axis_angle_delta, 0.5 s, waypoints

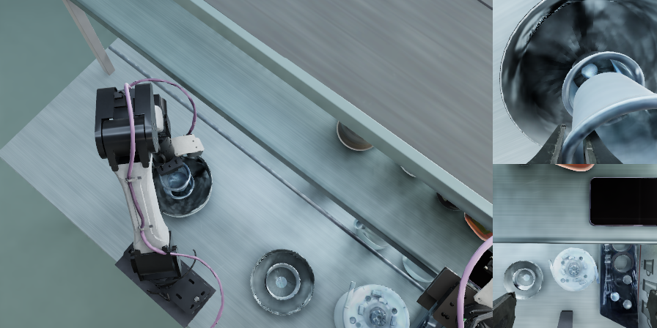R 275 -241 554, 44 0 -90, 3 -100 1, 90. L 204 409 125, -4 -8 -100, -41 -91 9, 12. Camera 44 13 1305, 24 20 -95, 64 -77 0

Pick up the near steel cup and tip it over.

left position: 0.1 -0.1 0.5; rotation: 0.42 -0.91 0.01 0.4; gripper: 0.0
